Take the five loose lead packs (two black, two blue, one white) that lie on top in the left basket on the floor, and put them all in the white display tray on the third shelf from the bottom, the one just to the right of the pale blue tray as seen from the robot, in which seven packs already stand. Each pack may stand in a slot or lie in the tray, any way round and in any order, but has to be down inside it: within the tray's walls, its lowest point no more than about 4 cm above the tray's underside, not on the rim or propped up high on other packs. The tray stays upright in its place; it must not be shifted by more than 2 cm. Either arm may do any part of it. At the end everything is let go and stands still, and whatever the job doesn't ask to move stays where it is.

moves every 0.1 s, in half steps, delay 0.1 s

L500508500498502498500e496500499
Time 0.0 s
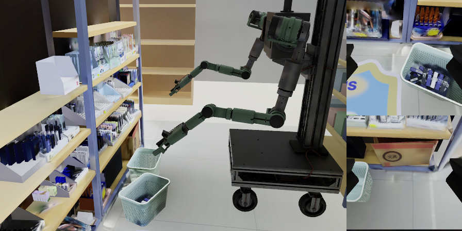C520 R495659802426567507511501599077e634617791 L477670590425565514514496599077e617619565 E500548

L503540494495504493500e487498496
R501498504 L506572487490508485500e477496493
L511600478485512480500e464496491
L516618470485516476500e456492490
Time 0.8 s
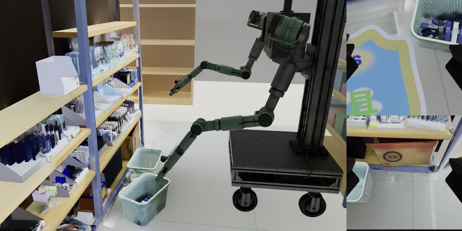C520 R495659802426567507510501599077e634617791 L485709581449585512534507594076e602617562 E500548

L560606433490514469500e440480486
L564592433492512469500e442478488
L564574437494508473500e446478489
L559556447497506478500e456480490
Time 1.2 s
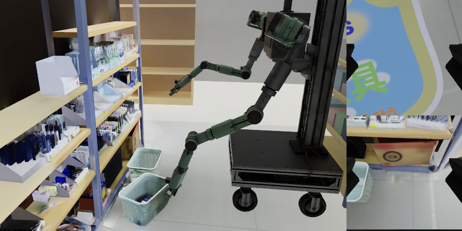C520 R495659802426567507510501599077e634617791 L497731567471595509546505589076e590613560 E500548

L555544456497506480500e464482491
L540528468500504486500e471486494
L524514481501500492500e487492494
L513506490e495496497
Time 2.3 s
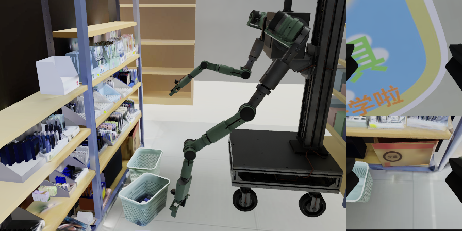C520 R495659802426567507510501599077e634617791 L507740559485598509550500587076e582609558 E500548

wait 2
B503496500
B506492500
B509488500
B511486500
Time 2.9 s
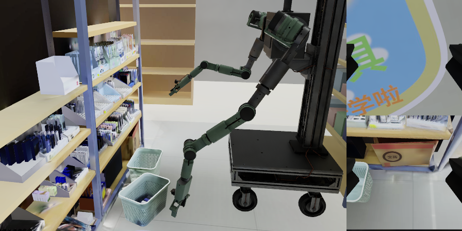C520 R495659803426567507510501599077e634617792 L507740560485598509550500587076e581609559 E500548

B512485500
B512485500
B512485500
B512484500
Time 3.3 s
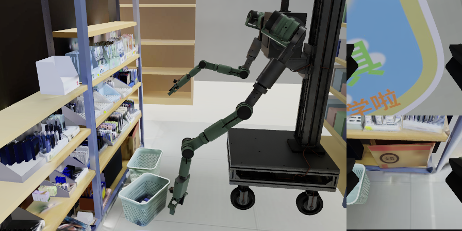C520 R492659807426567507510501599077e631617796 L505740564485598509550500587076e579609563 E500548

B512484500
B512484500
B512484500
B513485500
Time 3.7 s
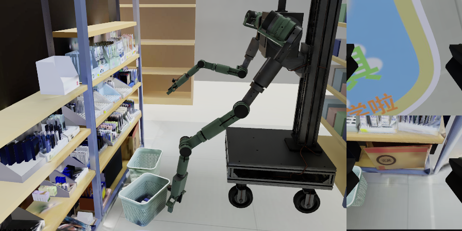C520 R490659811426567507510501599077e629617800 L503740568485598509550500587076e577609567 E500548

B513485500
B513485500
B512484500
B512484500
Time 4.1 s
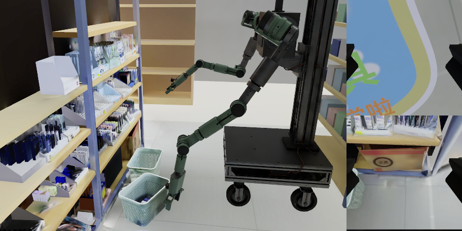C520 R487659815426567507510501599077e626617804 L500740572485598509550500587076e574609571 E500548

B512484500
B512485500
B512485500
B512485500
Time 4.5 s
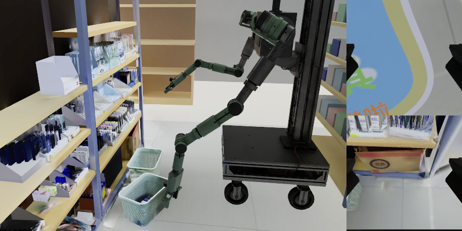C520 R485659820426567507510501599077e624617809 L498740577485598509550500587076e572609576 E500548

B512484500
B513484500
B513484500
B513484500
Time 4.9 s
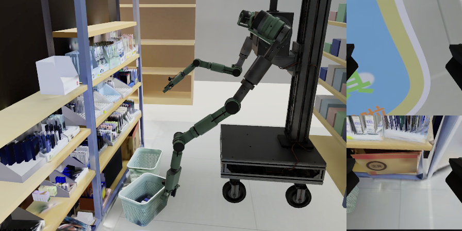C520 R482659824426567507510501599077e622617813 L495740581485598509550500587076e569609580 E500548

B512485500
B512485500
B512485500
B512485501
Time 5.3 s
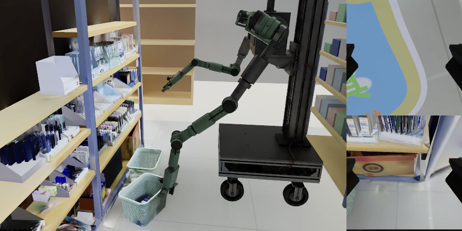C520 R480659828426567507510501599077e619617817 L493740585485598509550500587076e567609584 E500548

B512484500
B512484500
B513484500
B513484500
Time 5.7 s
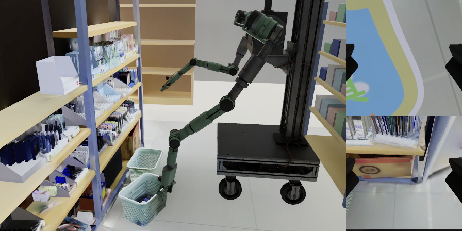C520 R478659833426567507510501599077e617617822 L490740590485598509550500587076e564609589 E500548

B513485500
B512485500
B512485500
B512485500
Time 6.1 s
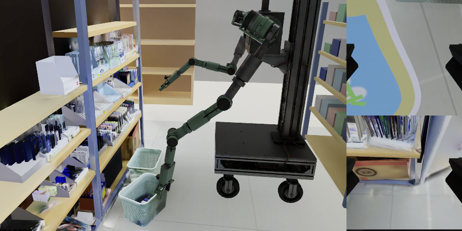C520 R475659837426567507510501599077e614617826 L488740594485598509550500587076e562609593 E500548

B512484500
B512484500
B512484500
B513484500
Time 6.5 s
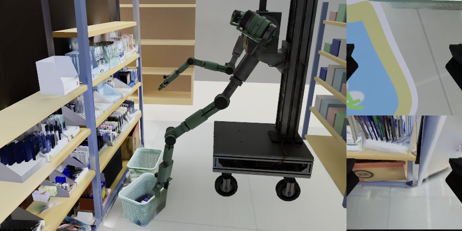C520 R473659841426567507510501599077e612617830 L485740598485598509550500587076e559609597 E500548

B513485500
B513485500
B512485500
B512484500
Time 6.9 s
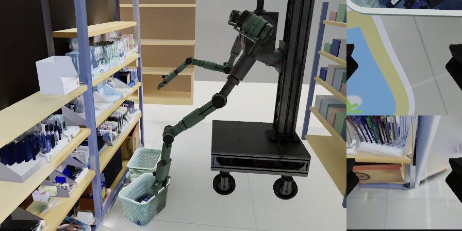C520 R470659846426567507510501599077e609617835 L483740603485598509550500587076e557609602 E500548

B512484500
B512484500
B512484500
B512485500
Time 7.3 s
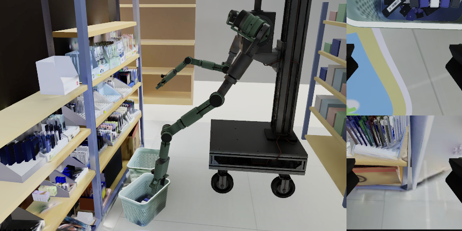C520 R468659850426567507510501599077e607617839 L480740607485598509550500587076e554609606 E500548

B513485500
B513485500
B513485500
B512484500
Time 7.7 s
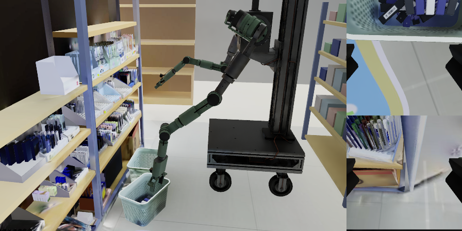C520 R465659854426567507510501599077e604617843 L478740611485598509550500587076e552609610 E500548

B512484500
B512484500
B512484500
B512485500
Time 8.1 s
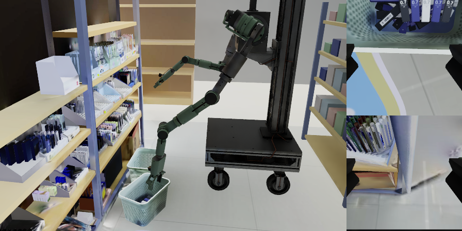C520 R463659859426567507510501599077e602617848 L475740616485598509550500587076e550609615 E500548

B512485500
B513485500
B513484500
B513484500
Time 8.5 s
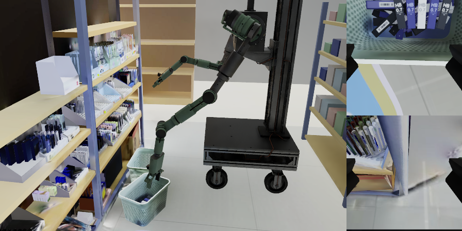C520 R460659863426567507510501599077e599617852 L473740620485598509550500587076e547609619 E500548

B512484500
B512484500
B512485500
B512485500
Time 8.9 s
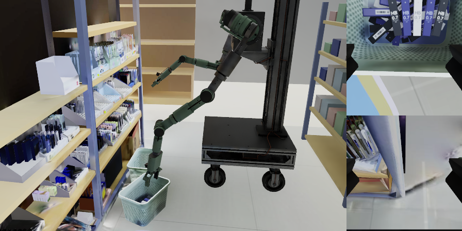C520 R458659867426567507510501599077e597617856 L470740624485598509550500587076e545609623 E500548

B512485500
B512485500
B512484500
B513484500
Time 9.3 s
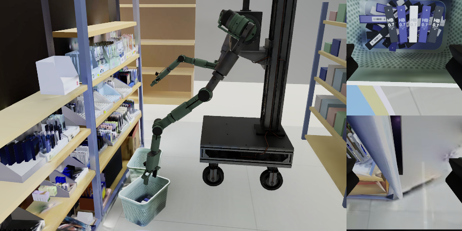C520 R455659871426567507510501599077e594617861 L468740628485598509550500587076e542609627 E500548

B513484500
B513484500
B512485500
B512485500
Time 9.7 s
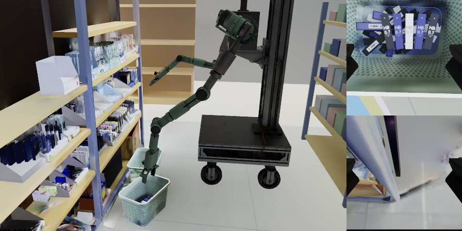C520 R453659876426567507510501599077e592617865 L465740633485598509550500587076e540609632 E500548

B512485500
B509488500
B506492500
B504496500
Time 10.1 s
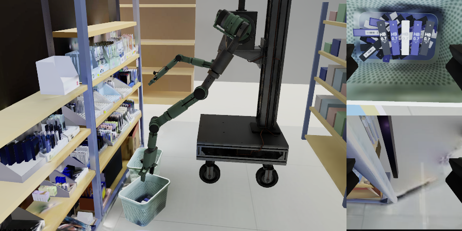C520 R450659880426567507510501599077e590617869 L463740637485598509550500587076e537609636 E500548

hold
hold
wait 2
L500512498498500498461
L501524496495500495461
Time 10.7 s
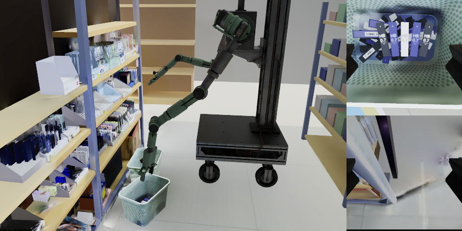C520 R450659880426567507510501599077e589618869 L463741637485599509550500587072e535608637 E500548

L498524498493500493471
L494522501493500495491
L490520503495500495506
R500504500 L497528496495498493500
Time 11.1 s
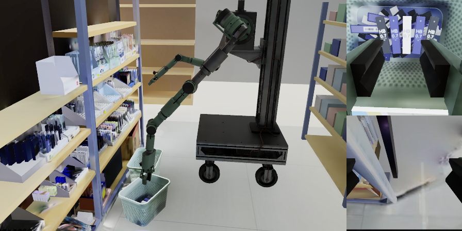C520 R450659880426567507510500599077e589619869 L463746636490599504550501587035e523604643 E500548

L499530496493498493500
L500524498495500495500
R500492500 L500526498495500495500
R502488500 L500528498493500495500
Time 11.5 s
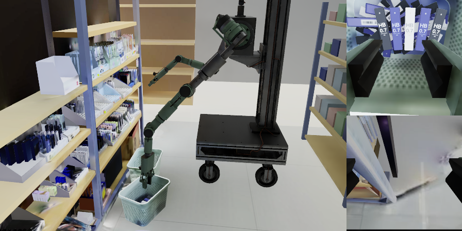C520 R450661880426567507510500599077e587627870 L463751635495600500548503587036e519609645 E500548

R502488500 L499530496493500493500
R500486500 L502530498495500493500
R500486502 L498530498495500493500e491542507
R502486500 L501530496493500493500e493544509
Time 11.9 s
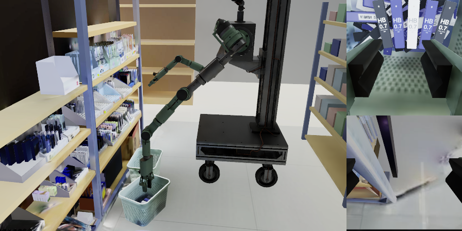C520 R450661880426567507510500599077e584634871 L464757634500600495549504587036e515615647 E500548

R502484500 L499530496493500493500
R502482500 L502528498495500495500
R502482500 L500524498495500495500
R502482500 L500522500495498495500
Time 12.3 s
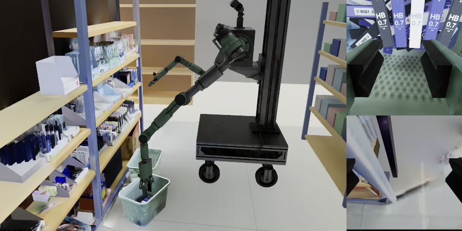C520 R450662880426567507510500600077e581642871 L464762633505599490548506587036e513622649 E500548

R502484500 L498522500497500496500
R502482500 L500518498497500496500
R500482500 L502516498495500497500
R500484500 L500516498497500496500
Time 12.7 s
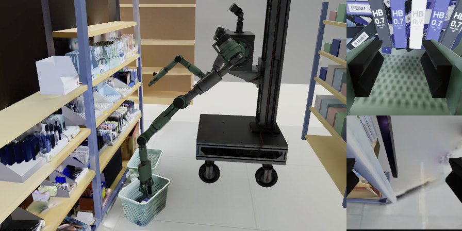C520 R450661880426567507510500600077e577648872 L464766632508599488548507587036e511627651 E500548

R502486502 L500514500497500496500
R502488500 L500514500
R500488500 L500512500498500498500
R500488500 L498510498
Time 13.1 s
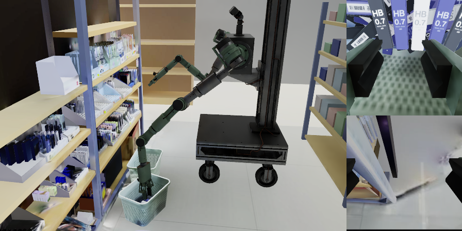C520 R450660880426567507510500600077e575651873 L464769632510598486548508587036e510630651 E500548

R500492500 L500512498498500498500
R500492500 L502508498497500496500
R500494500 L500508500
R500494500 L500508500500500498500
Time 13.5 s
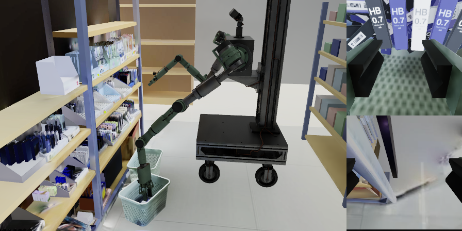C520 R450660880426567507510500600077e572653873 L465771632512598484549508587036e510633652 E500548

R500492500 L500508500498498498500
R500496500 L498510500
R500494500 L500508500497500496500
R500496500 L500510500
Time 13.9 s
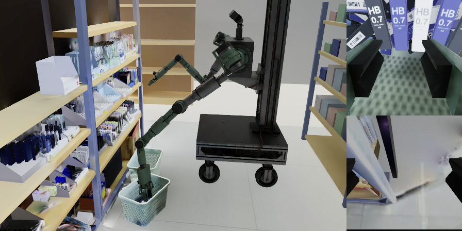C520 R450660880426567507510500600077e570655873 L465772632513598483548509587036e509635652 E500548

L500510498
R502494500 L502508498500500498500
R502494500 L500506500
L498504500
